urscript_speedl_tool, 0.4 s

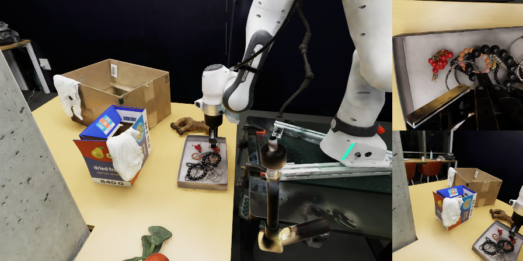R 76 601 755, 4 100 -2, -14 -1 -99, 3. Camera 683, 0 57 82, 100 0 0

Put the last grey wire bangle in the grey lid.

speedl(in_tool([0.009, 0.118, 0.002, 0.00, 0.00, 0.00]), a=5)
rq_move(254)
